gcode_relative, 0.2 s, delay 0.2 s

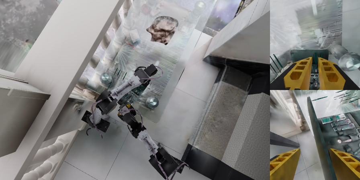R 179 160 15, 29 67 -68, 92 -39 1, 67. L 431 128 61, 13 -4 -99, -20 -98 1, 12. Camera 226 88 1043, 12 6 -99, 46 -89 0

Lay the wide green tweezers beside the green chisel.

T1 G91 G1 X0.0 Y0.0 Z0.0 A0.0 B0.0 C0.0 S65.9
T2 G91 G1 X-0.4 Y0.1 Z-8.1 A0.0 B0.1 C0.0 S11.9
